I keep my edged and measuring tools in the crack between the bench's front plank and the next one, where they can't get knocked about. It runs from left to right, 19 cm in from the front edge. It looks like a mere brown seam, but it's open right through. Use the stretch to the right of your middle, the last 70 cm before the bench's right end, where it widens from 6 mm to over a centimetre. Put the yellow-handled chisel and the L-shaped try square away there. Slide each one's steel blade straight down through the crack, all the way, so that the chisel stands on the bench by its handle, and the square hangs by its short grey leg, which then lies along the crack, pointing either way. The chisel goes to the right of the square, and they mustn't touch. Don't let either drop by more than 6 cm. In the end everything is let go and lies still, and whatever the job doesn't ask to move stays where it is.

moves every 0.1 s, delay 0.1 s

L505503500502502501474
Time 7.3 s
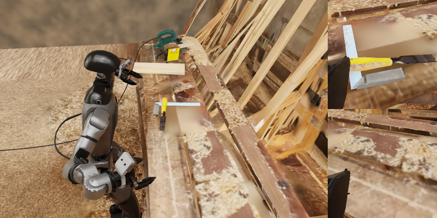C536 R489656370579524557557507418080e422662373 L465659524592529474474494404080e405676518

L510507501505503502474
L511508501506504503486
L512508502507504503494e496493503
L513508501507505503495e496492504
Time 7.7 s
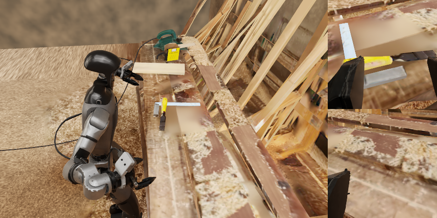C536 R489656370579524557557507418080e422662373 L467662524590533471470498404054e405676518

L514509499507506503500
L515508499507506502500
L514509500507506503500
L510506502505504502500
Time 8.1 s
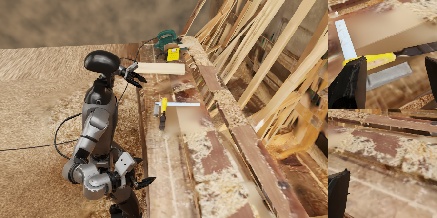C536 R489656370579524557557507418080e422662373 L472665523586539467463503407051e405674520

L509506501505504501500
L511507500506505501500
L513508500507506502500
L514509500507507503500
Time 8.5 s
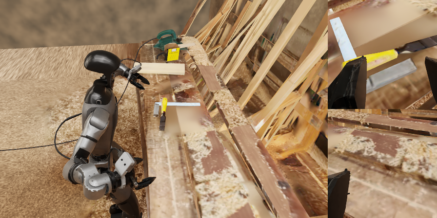C536 R489656370579524557557507418080e422662373 L476669523582544464457507410051e407673522

L513509500507506502500
L513509500507506502500
L513508500507507502500
L514508500507507502500
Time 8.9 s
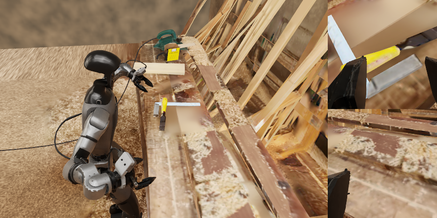C536 R489656370579524557557507418080e422662373 L480672523578549460450510414051e409671524

L514509499507507502500
L512507499506506502500
L512507500507507502500
L512507500507507502500
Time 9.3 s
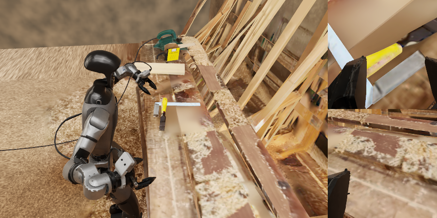C536 R489656370579524557557507418080e422662373 L484676522572555457442513420051e412669526

L513508500508508502500
L513508500508508502500
L509505501506506501500
L509505500506506501500
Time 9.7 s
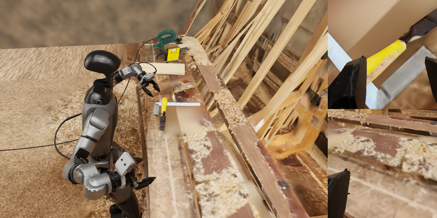C536 R489656370579524557557507418080e422662373 L488680522565561455434516427051e417666529

L511505500507508502500
L513506500509509502500
L511506501508508502500
L510506501508508503500
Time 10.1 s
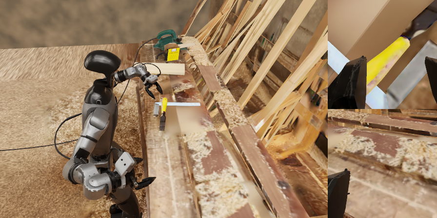C536 R489656370579524557557507418080e422662373 L491683521558567454427518434051e421663530

L510504501508509503500
L510504501508509503500
L508505501507508503500
L506502502505505501500
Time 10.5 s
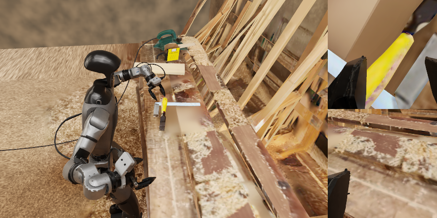C536 R489656370579524557557507418080e422662373 L494686521549574454419519444051e426661531

L505501503506505501500
L506499503507506502500
L508498502508507502500e513488501
L506500503508507502500e512488501
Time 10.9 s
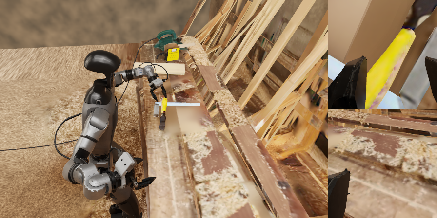C536 R489656370579524557557507418080e422662373 L496689521541580456414519453051e431659532

L504500503505505501500
L505498502505505501500
L506496502507506502500
L506497502507507502500
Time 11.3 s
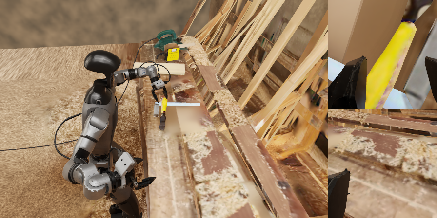C536 R489656370579524557557507418080e422662373 L497690521535584458410517460051e434657532

L505499503507507503500
L504498503505505501500
L505497503508507503500e512490499
L505497503510510504500e516488497
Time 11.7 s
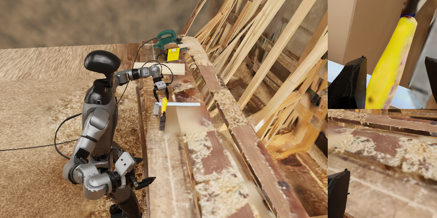C536 R489656370579524557557507418080e422662373 L498691522527588462406515469051e439657531

L504497504509509504500
L500500505511510506500
L501497505513512507500
L502494506514514507500
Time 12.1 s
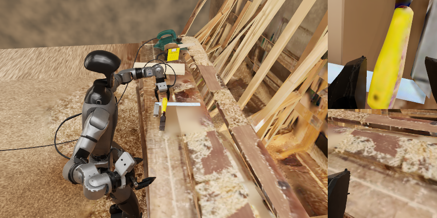C536 R489656370579524557557507418080e422662373 L498692523514594470402509482051e444654530

L499495508515514508500e516480495
L499496506510509506500
L497498503507507505500
L499497502505506504500
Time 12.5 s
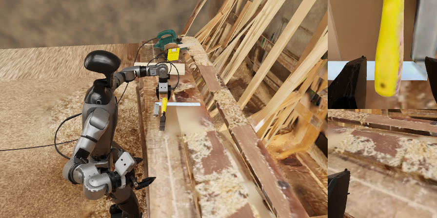C536 R489656370579524557557507418080e422662373 L497692525501599484400501498051e449649528

L503493500503505501500
L503494499
L503495498
L505493497499500497500
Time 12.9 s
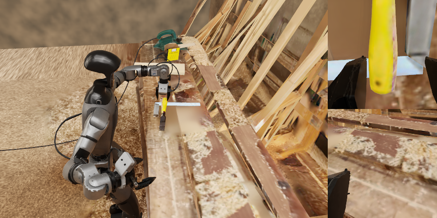C536 R489656370579524557557507418080e422662373 L496692526495599489400496503051e451648528

L506492498499500497500
L506492498499500496500
L505494498499500497500
L503496499
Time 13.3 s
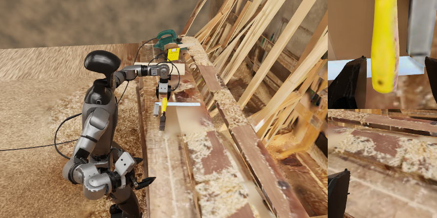C536 R489656370579524557557507418080e422662373 L497691525497599488400497503051e451647528

L502497499
L502498499
hold
hold
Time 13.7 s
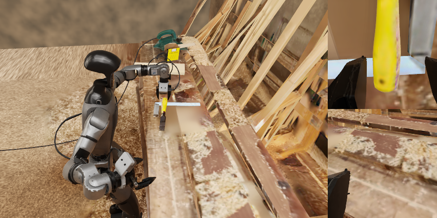C536 R489656370579524557557507418080e422662373 L497691525498599488400498503051e451647527

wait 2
L502504499497500500494
L503508497494500500494
L503508498494500500500
L501508499495500501500
L501509499495500501500
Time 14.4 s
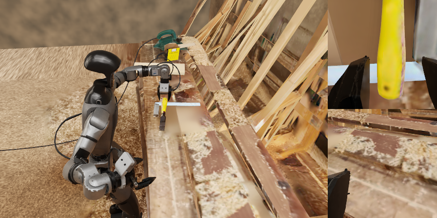C536 R489656370579524557557507418080e422662373 L499692524498598483400499503045e452648527

L501510499495500501500e504498497
L501510499496500501500e504497498
L499510500497500502500
L498510501497499502500
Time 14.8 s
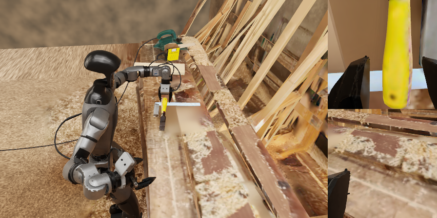C536 R489656370579524557557507418080e422662373 L500694524499597477400499503045e454648526

L499508500
L498508500
L498508500
L498508500
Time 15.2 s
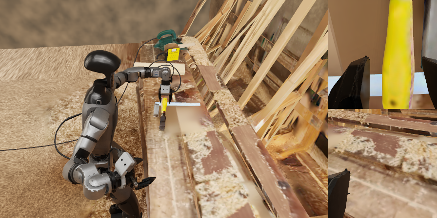C536 R489656370579524557557507418080e422662373 L500696524499597475400499502045e454649525

L498508500
L498508501e502497499
L498508501e502496499
L496508501
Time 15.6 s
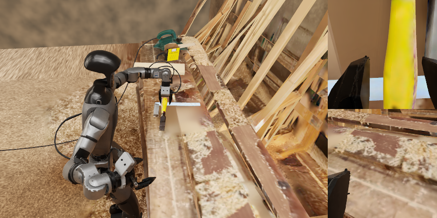C536 R489656370579525557557507418080e422662373 L500698523499597475400500503045e455649525

L496508502
L498506502
L497507501
L497508501
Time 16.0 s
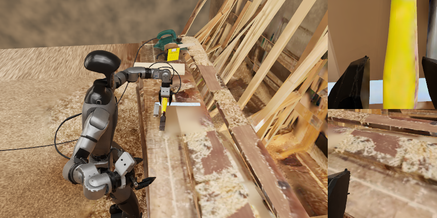C536 R489656370579525557557507418080e422662373 L500700523499597475400499503045e455648525

L497506501
L498504501
L498504501
L497504501
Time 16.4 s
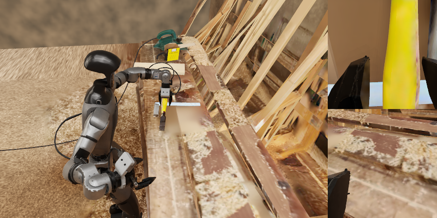C536 R489656370579525557557507418080e422662373 L500701523499597475400499503045e455649525

L497503501
L498502501
L499501501
hold
